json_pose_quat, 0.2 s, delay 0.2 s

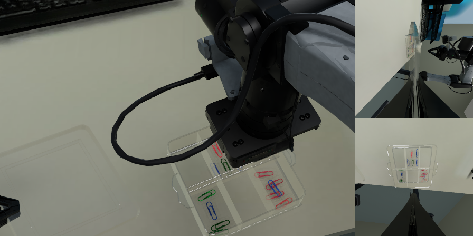R 267 -87 143, 1 0 -100, 41 -91 0, 0. L 201 195 118, 27 -91 -30, 15 -27 95, 8. Camera 2 -7 707, 48 1 -88, 2 -100 -1
{"right": {"position": [0.267, -0.087, 0.143], "rotation": [0.001, -0.978, -0.207, -0.003], "gripper": 0.000}, "left": {"position": [0.201, 0.195, 0.118], "rotation": [0.586, 0.795, 0.145, 0.064], "gripper": 0.008}}

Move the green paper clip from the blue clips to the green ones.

{"right": {"position": [0.291, -0.075, 0.097], "rotation": [0.008, -0.980, -0.198, -0.030]}, "left": {"gripper": 0.000}}
